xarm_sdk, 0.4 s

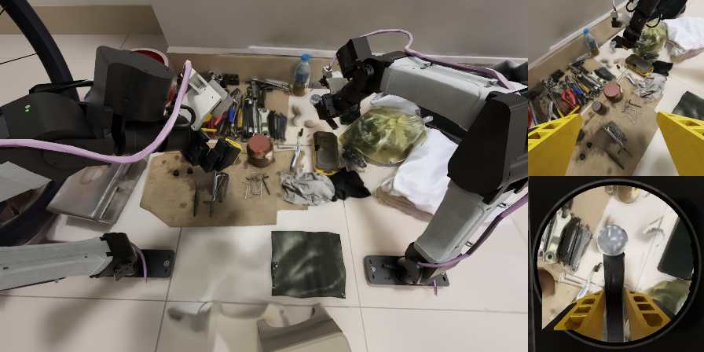R 448 -179 122, 38 21 -90, 38 -92 -5, 26. L 234 105 284, 56 -52 -64, -73 -67 -9, 94. Camera -33 3 613, 46 2 -89, 3 -100 -1
right.set_servo_cartesian([448.3, -178.9, 121.6, -176.7, -25.6, 20.9])
right.set_gripper_position(234)
left.set_servo_cartesian([234.4, 104.7, 284.2, -172.0, -49.6, -53.5])
left.set_gripper_position(844)

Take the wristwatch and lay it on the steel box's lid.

right.set_servo_cartesian([413.9, -127.0, 183.0, -175.7, -34.6, 43.8])
right.set_gripper_position(0)
left.set_servo_cartesian([238.6, 100.5, 299.6, -170.7, -51.7, -52.8])
left.set_gripper_position(846)
